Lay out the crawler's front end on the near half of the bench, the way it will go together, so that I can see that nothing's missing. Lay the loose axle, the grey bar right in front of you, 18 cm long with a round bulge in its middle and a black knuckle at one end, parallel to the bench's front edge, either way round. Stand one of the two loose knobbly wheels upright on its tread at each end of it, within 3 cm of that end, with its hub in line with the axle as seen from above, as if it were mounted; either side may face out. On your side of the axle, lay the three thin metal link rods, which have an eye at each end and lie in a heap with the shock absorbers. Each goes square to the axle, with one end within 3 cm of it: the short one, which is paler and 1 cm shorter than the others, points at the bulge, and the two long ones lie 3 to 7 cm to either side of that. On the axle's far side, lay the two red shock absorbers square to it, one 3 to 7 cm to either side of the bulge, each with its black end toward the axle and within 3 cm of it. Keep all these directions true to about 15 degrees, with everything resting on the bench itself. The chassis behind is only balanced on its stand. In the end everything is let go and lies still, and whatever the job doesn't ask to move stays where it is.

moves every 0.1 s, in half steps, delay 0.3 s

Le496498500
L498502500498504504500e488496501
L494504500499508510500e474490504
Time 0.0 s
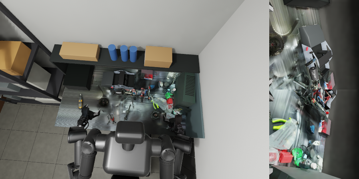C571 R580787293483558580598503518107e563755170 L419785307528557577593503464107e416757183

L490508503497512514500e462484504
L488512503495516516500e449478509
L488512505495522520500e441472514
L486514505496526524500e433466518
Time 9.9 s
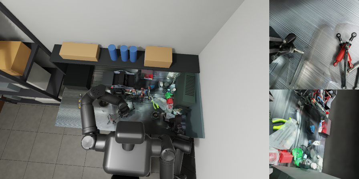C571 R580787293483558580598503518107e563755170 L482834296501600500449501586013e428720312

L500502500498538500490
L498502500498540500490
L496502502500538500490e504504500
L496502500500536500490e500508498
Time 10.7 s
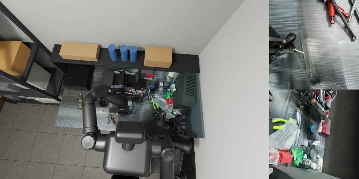C571 R580787293483558580598503518107e563755170 L480836299501600500505500600013e433720312

L502510498500498500524e488524495
L502502496498498498524
L502500500498500500519
L500500500500500500505
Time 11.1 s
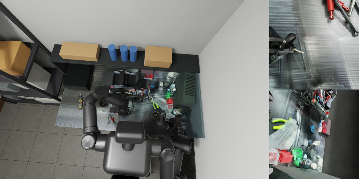C571 R580787293483558580598503518107e563755170 L480840298500600501509499600015e434723312

hold
hold
hold
L500460498
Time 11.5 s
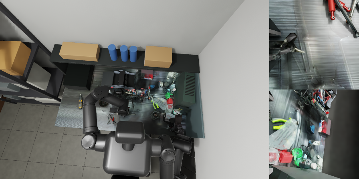C571 R580787293483558580598503518107e563755170 L480840298501600501508499600035e433723312

L500420498
L505402508502500498478
L505404508502500500478
L504444506502454500485
L504482506502408498500e445526490
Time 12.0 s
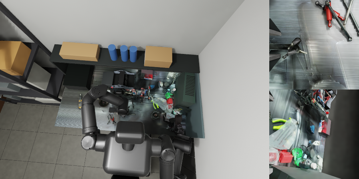C571 R580787293483558580598503518107e563755170 L480832297500600500508500600035e431719312

L498502506498392498500e431542482
L498504502498392500500
L498504500500392500500
L498504494498394500500
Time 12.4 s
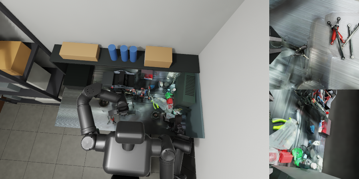C571 R580787293483558580598503518107e563755170 L481819298501600501464499593014e422715311

L497502492496394498500
L499502492498394498500
L501502488498440498500
L503502486498488498500
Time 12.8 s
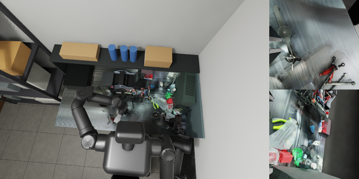C571 R580787293483558580598503518107e563755170 L480820300499600502407499537014e408723305

hold
hold
hold
L482504501500492500500e488494493
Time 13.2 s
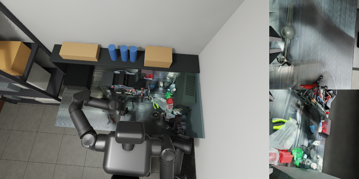C571 R580787293483558580598503518107e563755170 L480820298500600501400500502014e402729300

L434516502498474502500e454480477
L382526500498454504500e419466451
L353526490498440502500e401460428
L356520475498436500500e402462414
L384514470500442500500e423472419
L430508474500462498500e454484445
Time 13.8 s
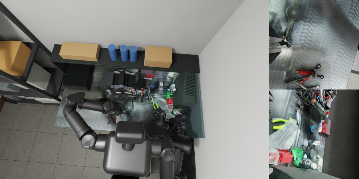C571 R580787293483558580598503518107e563755170 L468823299499600500401499483014e394726296

L473502486500486498500e482492477
L496498498
hold
hold
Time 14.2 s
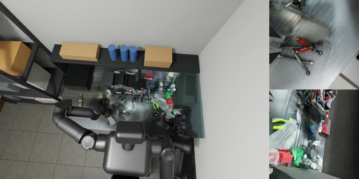C571 R580787293483558580598503518107e563755170 L445826294500600500415500447014e378720281

hold
L504512496
L505524490
L501530486
L501530488
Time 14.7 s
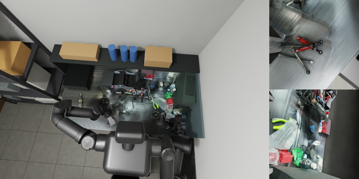C571 R580787293483558580598503518107e563755170 L444826294500600500416500446014e378720280

L499528492
L498526496
L498524500
L498524502
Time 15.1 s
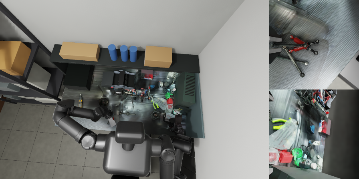C571 R580787293483558580598503518107e563755170 L445832291501600500416501446014e380722283

L498516500
L498510500
L504506498
L506504494
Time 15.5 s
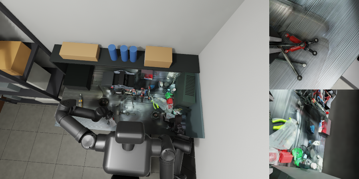C571 R580787293483558580598503518107e563755170 L445836291500600500416501446014e382725284

L505502492
L504500494
L502500498500500500487
L500500500500500500487
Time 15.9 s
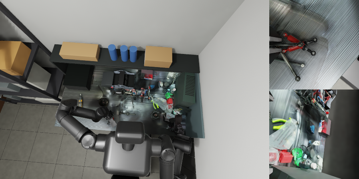C571 R580787293483558580598503518107e563755170 L445837291500600500416500445014e382725285

L502500498500500500495
hold
hold
hold
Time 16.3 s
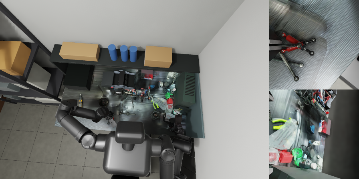C571 R580787293483558580598503518107e563755170 L446837290500600500416500445005e382726285

L500460500
L500420500
L538414500
L572424495
L554456494
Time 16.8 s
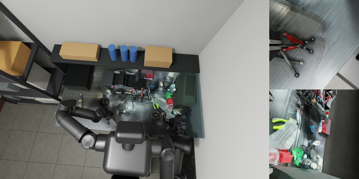C571 R580787293483558580598503518107e563755170 L446834290500600500416499445005e381724284

L520488497
hold
hold
hold
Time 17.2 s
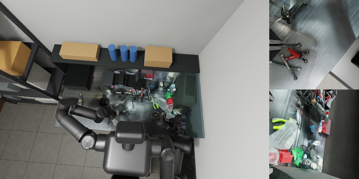C571 R580787293483558580598503518107e563755170 L455820289500600501416501446005e383721287

hold
L522502495502510502497
L548504491506520502497
L561504486510526499497
L559506484510526499497
L557506482506524500497
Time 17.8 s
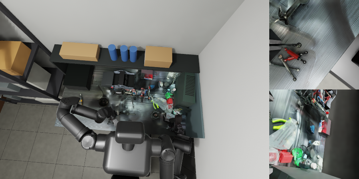C571 R580787293483558580598503518107e563755170 L456820289499600501415500447005e385722289

L557506484508524499497
L559506488510524501497
L557508486508524503496
L557508488508524501497
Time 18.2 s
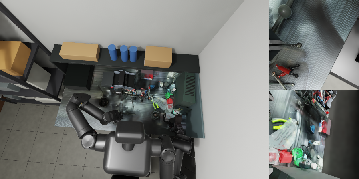C571 R580787293483558580598503518107e563755170 L470821286501600509406504466005e400726300

L559506490510524501496
L559506490510524503497
L559506488510524503497
L559506490510522503497
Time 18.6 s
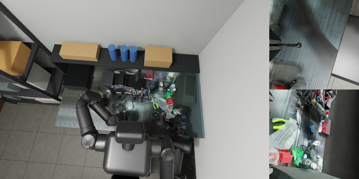C571 R580787293483558580598503518107e563755170 L482822283501599515402504483005e417729307

L559506490510524503497e562520500
L544520495508518501496e534530492
L528536500504510502497
L512550505
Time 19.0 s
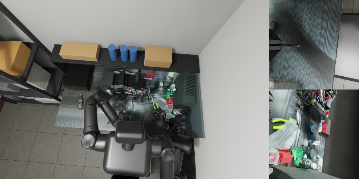C571 R580787293483558580598503518107e563755170 L494823281502598522400502500005e433732310

L505556510e487544483
L497550508e475544482
L497542508
L500528506
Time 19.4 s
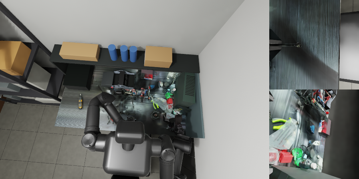C571 R580787293483558580598503518107e563755170 L500831281503597525400501508005e438738308

L498518506
L498510502500500500515e483514491
L498504502500500500515e484512493
L498502502498498500512
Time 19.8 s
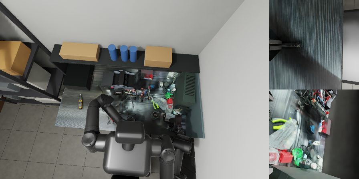C571 R580787293483558580598503518107e563755170 L500838283502597525400501507005e436744305

hold
hold
hold
hold
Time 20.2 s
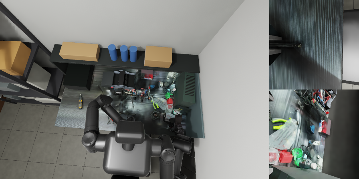C571 R580787293483558580598503518107e563755170 L500839283502597524400501507018e434745304

L498462500
L500420500
L470404502
L436408504e418444509
L452448503e440468500
L488484499
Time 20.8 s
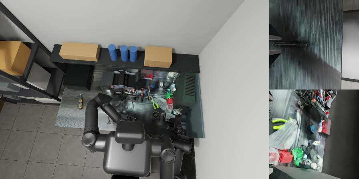C571 R580787293483558580598503518107e563755170 L498829283502597524400500507019e432741306

hold
hold
hold
L486502507e488492499
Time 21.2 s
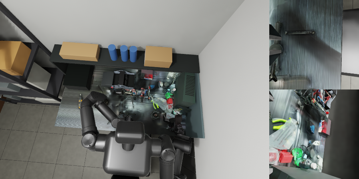C571 R580787293483558580598503518107e563755170 L491820283502597524400500506019e422734307

L451512523498502506500e456478495
L406524540495502512500e419460485
L377526544489496513500e392444473
L362522533483492509500e381438456
L372512510478488501500e382442440
L395504493478484495500e397452433
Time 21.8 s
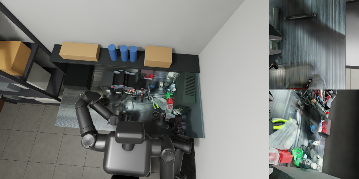C571 R580787293483558580598503518107e563755170 L479823287498598520400496509019e411729304

L429498485481486491500e424466439
L461496489488490493500e453480459
L484496497496494498500e483492483
L496498502
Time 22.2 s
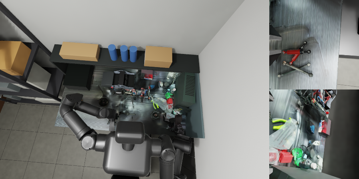C571 R580787293483558580598503518107e563755170 L456826287498600504400498502019e390719294

hold
hold
hold
L499522510
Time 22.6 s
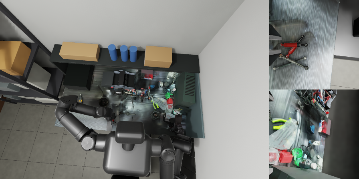C571 R580787293483558580598503518107e563755170 L452825286500600500400500498019e385717290

L499542520
L499548516
L499544510
L500536504
L500528502
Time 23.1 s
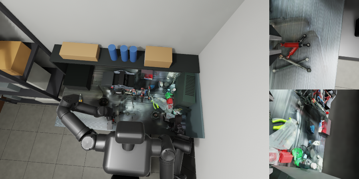C571 R580787293483558580598503518107e563755170 L452830289500600501400500498019e387719292

L500518500
L500510502
L500504502500500500481
L502502502500500500481
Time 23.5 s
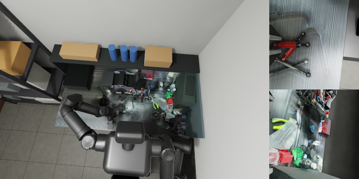C571 R580787293483558580598503518107e563755170 L452837289500600500400500498019e390722294

L502502502500500500491
L500502502500500500491
L500500502500498500491
L500460502
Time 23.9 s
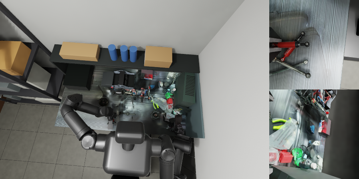C571 R580787293483558580598503518107e563755170 L452837289500600500400500498010e390722294

L500422502
L528412532
L550420563
L539452550
L514484523
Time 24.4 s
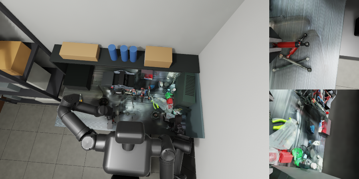C571 R580787293483558580598503518107e563755170 L453828290499600499400499497010e388718292

hold
hold
L513504519502504500491
L527506538502506500491
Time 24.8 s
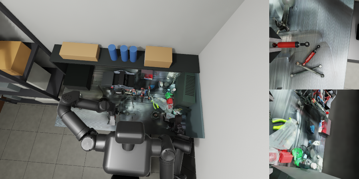C571 R580787293483558580598503518107e563755170 L458820297500600500400500497010e390713295

L535508546504506498491
L535508546504506498491
L535508544502506500491
L535508548504506500491
L535508546504506500491
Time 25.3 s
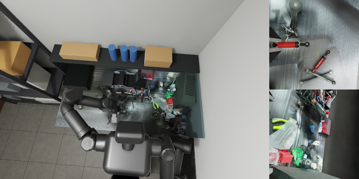C571 R580787293483558580598503518107e563755170 L464821304500600502400500501010e396713299

L535508544504506500491
L535508546504506500491
L535508544502504500491
L535508544502504500491
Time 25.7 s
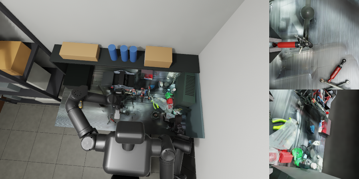C571 R580787293483558580598503518107e563755170 L469822312500600504400500505010e403714304

L533510544504506498491
L522528525
L508544505
L501554492
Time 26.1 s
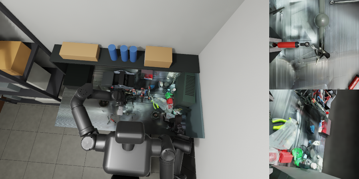C571 R580787293483558580598503518107e563755170 L477824322500600506400500510010e412715308

L499556490
L497546490
L497536490
L500524494
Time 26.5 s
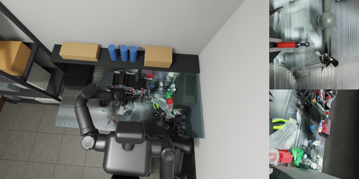C571 R580787293483558580598503518107e563755170 L479832324501600507401500511010e417720309

L500516494
L500508498500500500514
L500504500500500500512
L500502502500500500509
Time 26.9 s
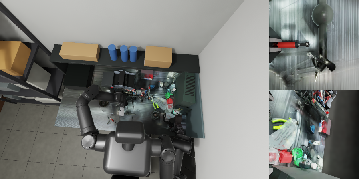C571 R580787293483558580598503518107e563755170 L479838322501600507401500511010e418724309

hold
hold
hold
hold
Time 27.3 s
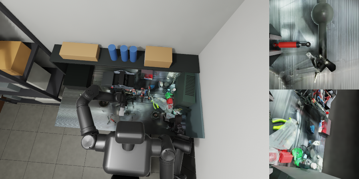C571 R580787293483558580598503518107e563755170 L479839322501600507401500510021e418724309

L502462498
L500422498
L481400483502500500494
L459402461502500500494
L472442470
L493482492
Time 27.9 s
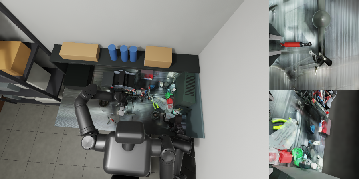C571 R580787293483558580598503518107e563755170 L478830320500600506401499511020e415719309

hold
hold
hold
L488504493500502500500e490500495
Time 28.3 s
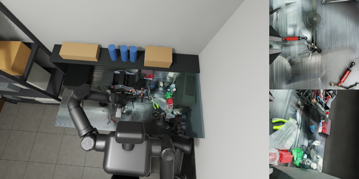C571 R580787293483558580598503518107e563755170 L474820316500600507401500511016e406712305

L456514475500508502500e467504484
L421526449498514504500e442510468
L399534422494518504500e425514453
L395534399490520503500e418516439
L406530386490520501500e419516433
L425522389490518499500e431514432
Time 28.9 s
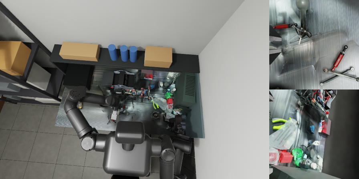C571 R580787293483558580598503518107e563755170 L463824310499600507402498519016e398714301

L448512403492514499500e446512441
L472506440494508498500e467508462
L490502473e487502485
L498500494
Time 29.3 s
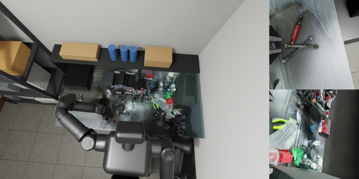C571 R580787293483558580598503518107e563755170 L445829289499600502406498533016e384716289

hold
hold
hold
L499506490
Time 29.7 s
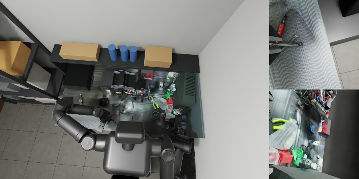C571 R580787293483558580598503518107e563755170 L442830283499600500406499535016e381717285

L495514480
L492520472
L492520472
L495520478500498500500
L497522484
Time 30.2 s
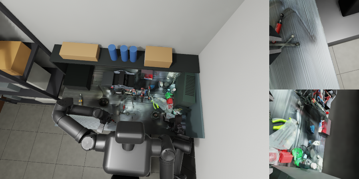C571 R580787293483558580598503518107e563755170 L442831281500600500406499535016e380718284

L497522492
L498522498
L498516502
L500508502
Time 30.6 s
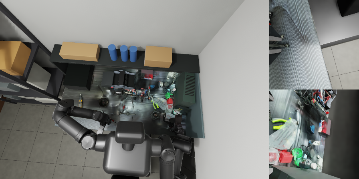C571 R580787293483558580598503518107e563755170 L441835277500600501406500535016e380721283

L500504502500500500485
L500502502500500500485
L500502502500500500494
hold
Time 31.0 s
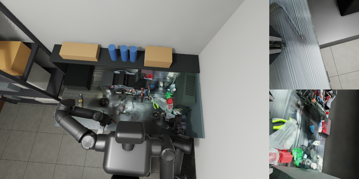C571 R580787293483558580598503518107e563755170 L440838277500600500406500535011e381722284

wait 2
L500462502
L498420502
L540410505
L579416507
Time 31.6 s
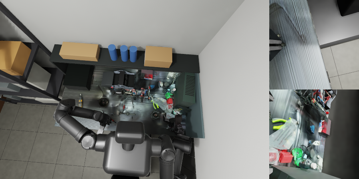C571 R580787293483558580598503518107e563755170 L441838277500600500406500535005e381723284

L558450504
L520484503
hold
hold
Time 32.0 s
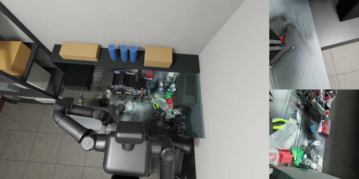C571 R580787293483558580598503518107e563755170 L449821277499600499406500534005e380717284

L524506498502496500496
L546514497504490500496
L555518488504490498496
L557518486504492498496
L557518488504492498496
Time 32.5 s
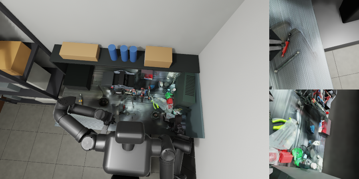C571 R580787293483558580598503518107e563755170 L453821278500600502405499532005e383718288

L557518490504492498496
L556518492504490500496
L556518494504490500496
L556520494504490498496
